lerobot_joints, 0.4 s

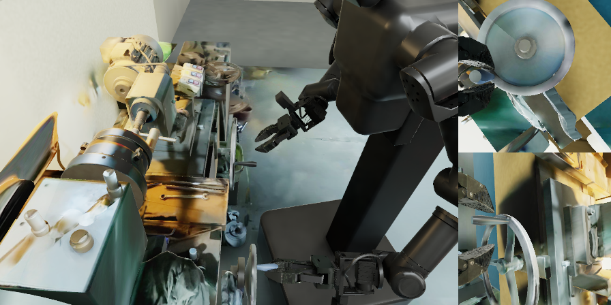R joints 42 -29 31 -129 -32 6 -52, 236 -167 12, 74 -12 -66, -24 -97 -9, 53. L joints 26 17 13 -65 149 57 -11, 332 318 14, 97 -23 -4, 21 76 62, 24. Camera 516 666 790, -15 -71 -68, -98 19 2
{"right_j1.pos": 42.1, "right_j2.pos": -29.2, "right_j3.pos": 31.4, "right_j4.pos": -128.5, "right_j5.pos": -31.6, "right_j6.pos": 5.7, "right_j7.pos": -51.5, "right_grip.pos": 56, "left_j1.pos": 25.6, "left_j2.pos": 17.1, "left_j3.pos": 12.7, "left_j4.pos": -65.2, "left_j5.pos": 148.7, "left_j6.pos": 56.8, "left_j7.pos": -10.8, "left_grip.pos": 25}

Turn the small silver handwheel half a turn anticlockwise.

{"right_j1.pos": 42.1, "right_j2.pos": -29.2, "right_j3.pos": 31.4, "right_j4.pos": -128.5, "right_j5.pos": -31.6, "right_j6.pos": 5.7, "right_j7.pos": -51.5, "right_grip.pos": 56, "left_j1.pos": 25.3, "left_j2.pos": 17.2, "left_j3.pos": 13.0, "left_j4.pos": -64.6, "left_j5.pos": 148.8, "left_j6.pos": 57.0, "left_j7.pos": -11.5, "left_grip.pos": 14}
